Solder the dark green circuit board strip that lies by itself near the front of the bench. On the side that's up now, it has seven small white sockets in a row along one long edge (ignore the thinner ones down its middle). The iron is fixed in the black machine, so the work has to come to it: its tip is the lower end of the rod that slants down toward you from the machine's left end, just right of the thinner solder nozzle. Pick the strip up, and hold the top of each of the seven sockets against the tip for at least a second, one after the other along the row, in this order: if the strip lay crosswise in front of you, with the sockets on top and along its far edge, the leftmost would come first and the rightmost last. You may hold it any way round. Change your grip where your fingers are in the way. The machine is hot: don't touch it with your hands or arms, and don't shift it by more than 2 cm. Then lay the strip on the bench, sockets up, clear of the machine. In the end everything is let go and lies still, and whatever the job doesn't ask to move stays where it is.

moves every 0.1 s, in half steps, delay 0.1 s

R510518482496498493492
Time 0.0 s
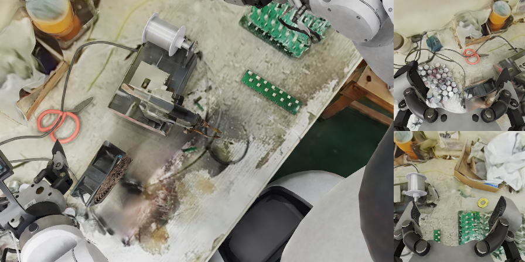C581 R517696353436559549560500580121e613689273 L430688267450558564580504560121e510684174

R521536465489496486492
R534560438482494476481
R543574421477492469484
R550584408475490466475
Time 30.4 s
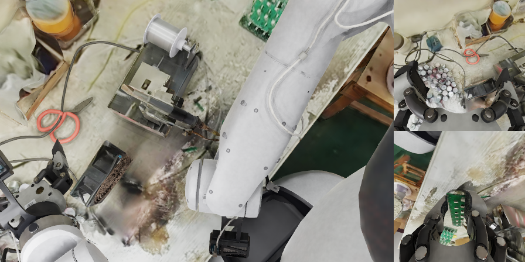C581 R515735261507600507401507508028e546633316 L430688267450558564580504560121e510684174

Re494492497
hold
hold
hold
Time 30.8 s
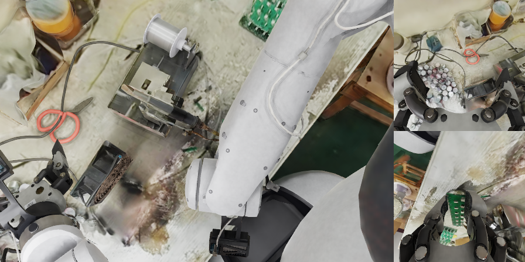C581 R515735262507600507401507508028e545632316 L430688267450558564580504560121e510684174

hold
R499506499
R499512499
R499510499
R499502499
R496494499
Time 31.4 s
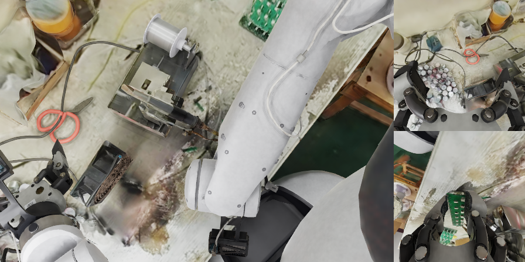C581 R514736262507600507401507509028e545632315 L430688267450558564580504560120e510684174

R497492497
R496492499
R499494499
R501496499
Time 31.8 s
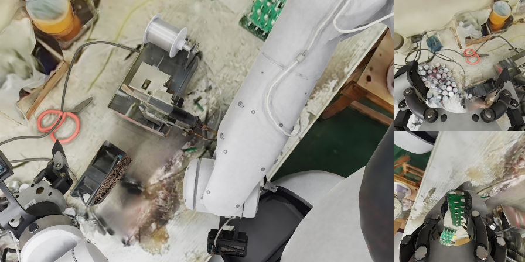C581 R514736262507600507401507509028e545632315 L430688267450558564580504560120e510684174

R501496499
hold
hold
R500496500
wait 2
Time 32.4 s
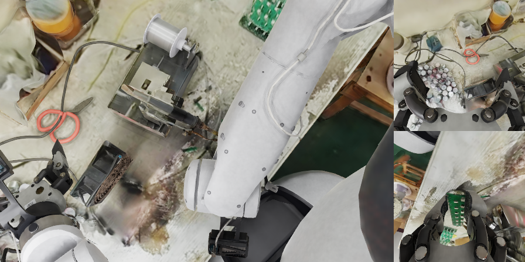C581 R514735261507600507401507508028e545631315 L430688267450558564580504560120e510684174

hold
hold
R500498500
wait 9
R499504499
R499508499
R497506500
R497506500
R499502501
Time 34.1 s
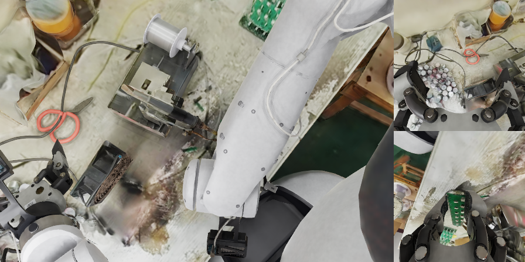C581 R514735261507600507401506509028e545631315 L430688267450558564580504560120e510684174

R500500500
R501500499
R501498501
hold
R501498501
hold
